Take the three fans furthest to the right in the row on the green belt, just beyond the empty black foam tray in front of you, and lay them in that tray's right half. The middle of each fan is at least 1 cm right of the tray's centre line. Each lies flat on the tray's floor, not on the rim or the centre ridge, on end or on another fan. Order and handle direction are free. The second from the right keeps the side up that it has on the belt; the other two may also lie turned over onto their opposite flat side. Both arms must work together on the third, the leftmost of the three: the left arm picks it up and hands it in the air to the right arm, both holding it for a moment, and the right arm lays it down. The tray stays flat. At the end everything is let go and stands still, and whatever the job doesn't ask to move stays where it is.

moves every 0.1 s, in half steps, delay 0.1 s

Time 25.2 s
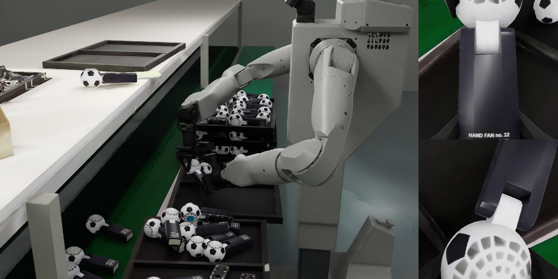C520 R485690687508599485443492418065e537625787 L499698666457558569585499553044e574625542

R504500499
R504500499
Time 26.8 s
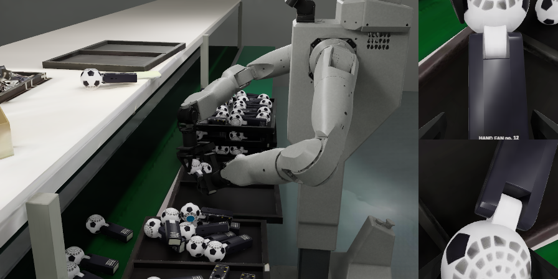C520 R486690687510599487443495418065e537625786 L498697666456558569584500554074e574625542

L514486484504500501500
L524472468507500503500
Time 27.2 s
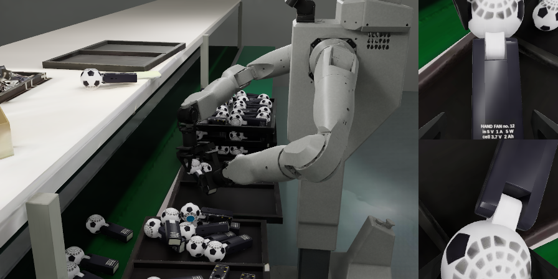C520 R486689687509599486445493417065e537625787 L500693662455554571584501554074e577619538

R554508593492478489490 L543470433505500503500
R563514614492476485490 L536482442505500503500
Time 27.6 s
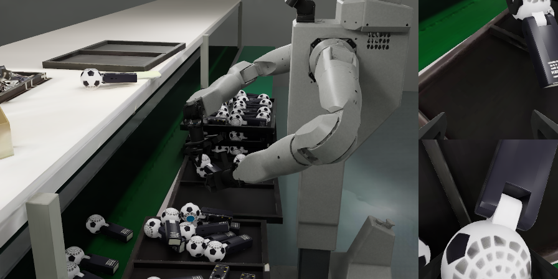C520 R496690703519596481460490409065e547623802 L506687650452550572584501554074e582605532

R571512615490472485490 L507500503
R571510613490472485490 L505500505
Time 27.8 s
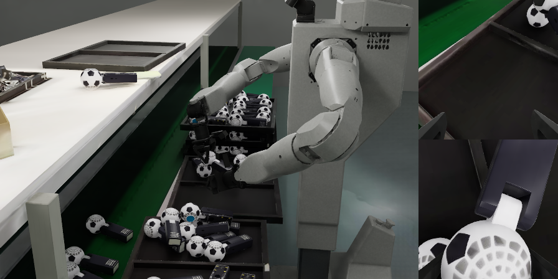C520 R503691714525595480470488405065e554622810 L507687649453550572584501554074e583603531

R564526608492476485490 L505500505
R561542598492478487490 L503500504
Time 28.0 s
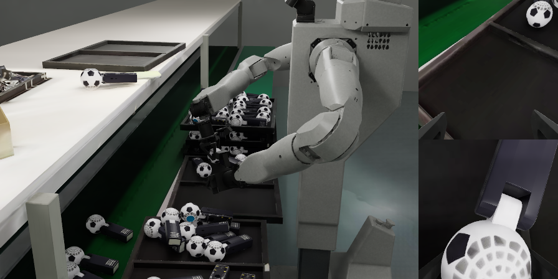C520 R510692724532593479480485403065e560620817 L507687649453550572584501554074e583603531

R539574559497488492490e545526516
R517598522e525548488
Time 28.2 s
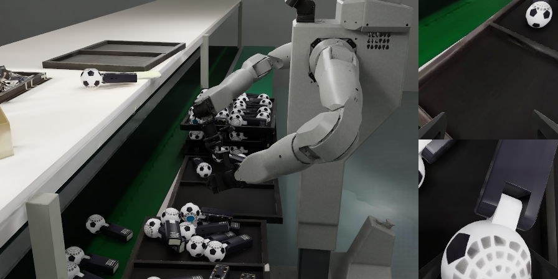C520 R514696733536591480486484402065e566620821 L507687649453550573584501554074e583603531

R512582496
R513552490
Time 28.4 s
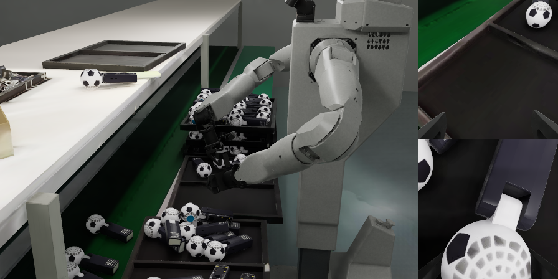C520 R515706736537591481486485402065e568624820 L507687650453550573584501554074e583603531

R503520493
R496504499
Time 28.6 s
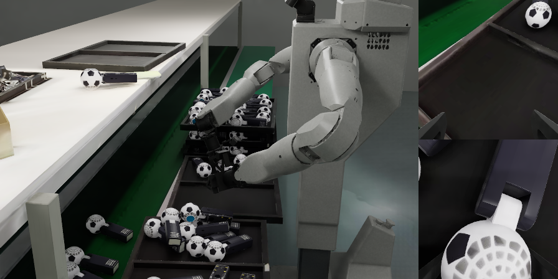C520 R517710734538590480487484402065e568626819 L507687650453550573584501554074e583603531

hold
hold
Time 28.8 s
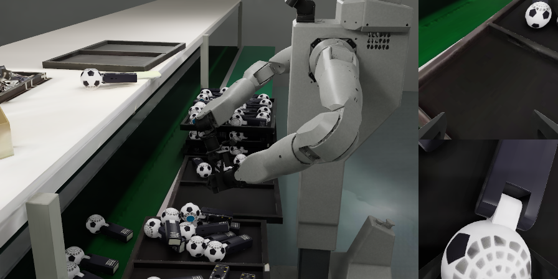C520 R517711735538591480487484402065e568627818 L507687650453550573584501554074e583603531

hold
R502502500498500498519
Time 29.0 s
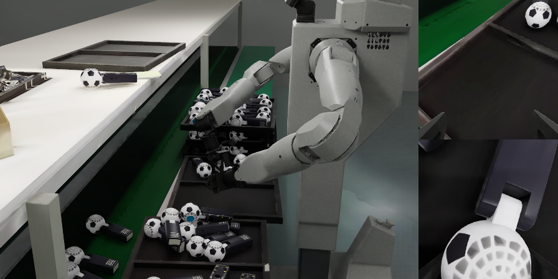C520 R517711735538591480487484402065e568627818 L507687650453550573584501554074e583603531

R500500500500500498519
R502500498500502500517
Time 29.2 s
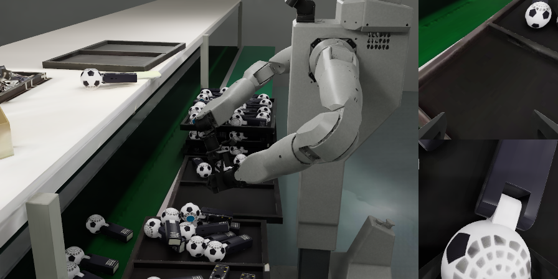C520 R517711734538590480487484402073e568627818 L507687650453550573584501554074e583603531

hold
R500502502
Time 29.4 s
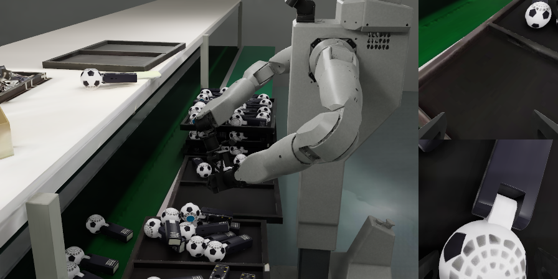C520 R516710734538590479486483402082e568627818 L507687650453550573584501554074e583603531

R500502502
hold
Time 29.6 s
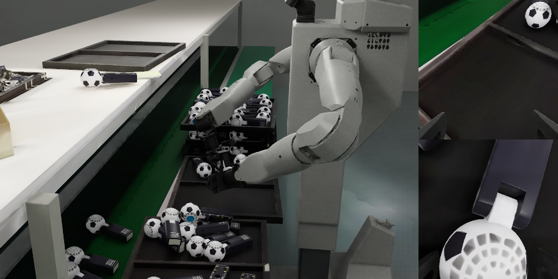C520 R516710734538590479486484402082e568627818 L507687650453550573584501554074e583603531

R500476502
R500450500
R491410495
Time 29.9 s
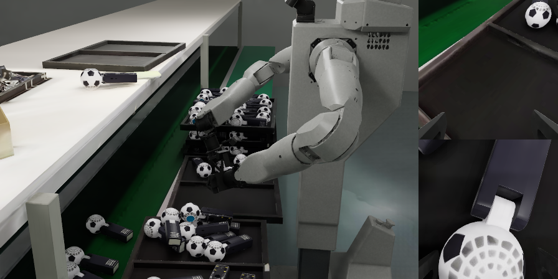C520 R517708734538590479486484402082e568626819 L507687650453550573584501554074e583603531

R481386497
R477390493
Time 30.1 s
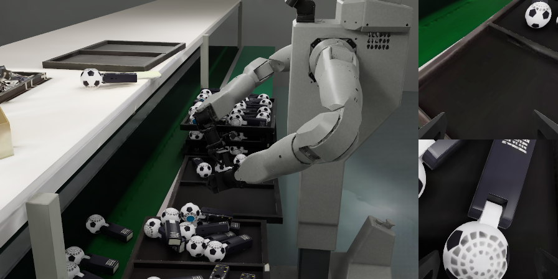C520 R517699733539590480486484402082e567622820 L507687650453550573584501554074e583603531

R477408493
R490452497
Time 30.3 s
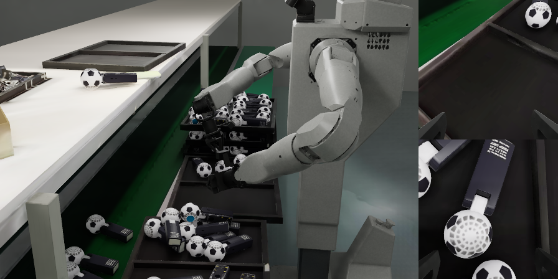C520 R514688732538590479486483402082e565617822 L507687650453550573584501554074e583603531

R498486500
R505502503
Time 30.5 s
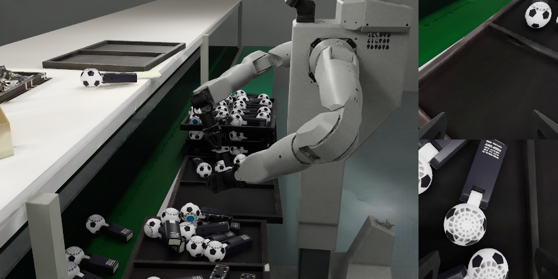C520 R512684731537591479486483402082e564615822 L507687650453550573584501554074e583603531

R505504503
R504502501
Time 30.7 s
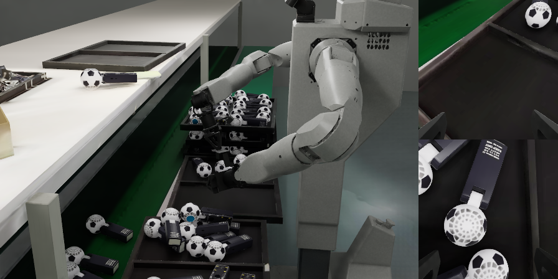C520 R513684731537591479486483402082e564615822 L507687650453550573584501554074e583603531

R502502502
hold
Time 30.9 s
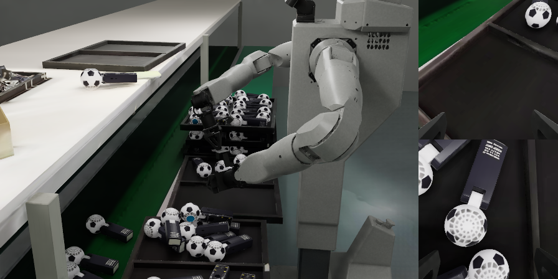C520 R513684732537591479486483402082e564615822 L507687650453550573584501554074e583603531

hold
hold
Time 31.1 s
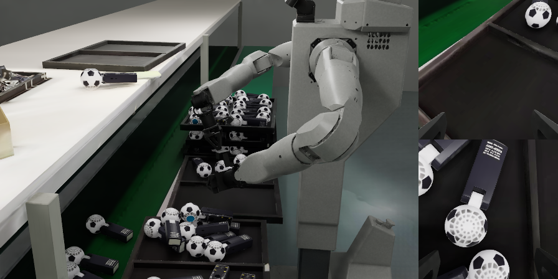C520 R513684732537591479486483402082e564615822 L507687650453550573584501554074e583603531

hold
hold
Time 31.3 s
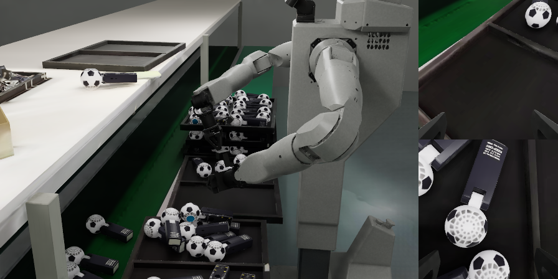C520 R513684732537590479486483402082e564616822 L507687650453550573584501554074e583603531

hold
hold
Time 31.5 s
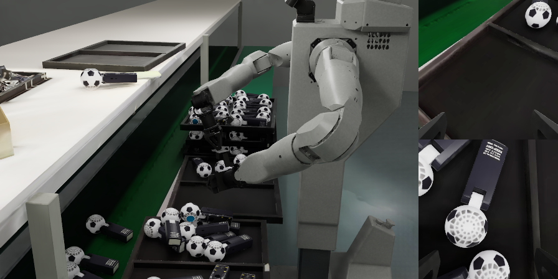C520 R513684732537590479486483402082e564616822 L507687650453550573584501554074e583603531

hold
hold
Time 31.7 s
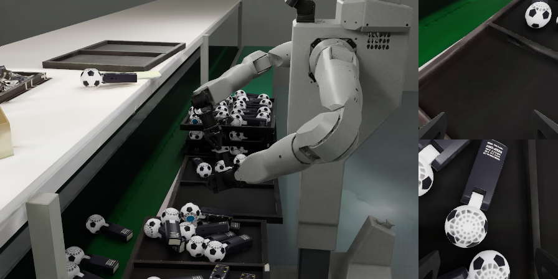C520 R513684732537590479486483402082e564616822 L507687650453550573584501554074e583603531

done
